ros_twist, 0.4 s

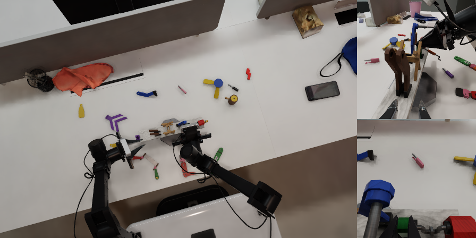R 430 -58 114, 87 -3 -50, -3 -100 1, 12. L 408 159 135, 17 -97 -16, -99 -17 1, 22. Camera 277 27 1353, 16 -4 -99, -26 -97 0

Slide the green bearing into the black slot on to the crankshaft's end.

right_twist: {linear: {x: -0.002, y: -0.010, z: 0.001}, angular: {x: 0.00, y: 0.00, z: 0.00}}
right_gripper: {position: 0.000}
left_twist: {linear: {x: 0.000, y: 0.000, z: 0.000}, angular: {x: 0.00, y: 0.00, z: 0.00}}
left_gripper: {position: 0.023}
